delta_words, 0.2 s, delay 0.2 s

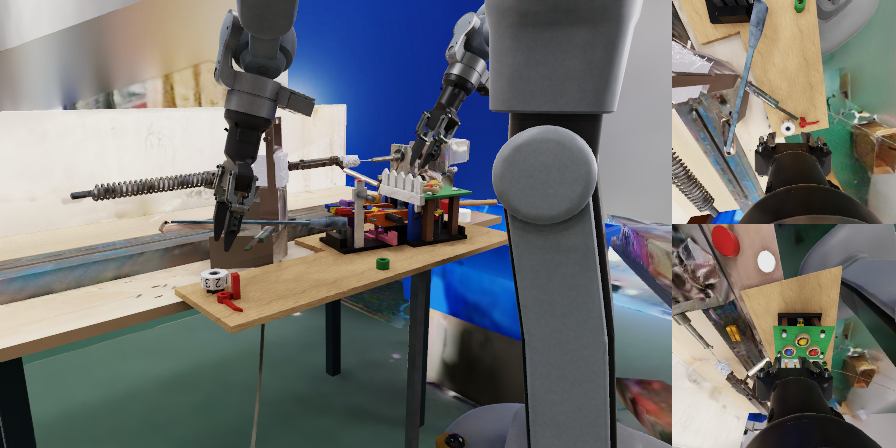R 175 143 1101, -46 86 -23, 47 2 -88, 38. L -171 215 753, -24 97 -11, 44 0 -90, 60. Camera 307, 0 25 97, 100 0 0

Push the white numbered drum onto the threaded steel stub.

R right 0 tipaway 0 L left 4 down 10 near 2 tipaway 0 open 1
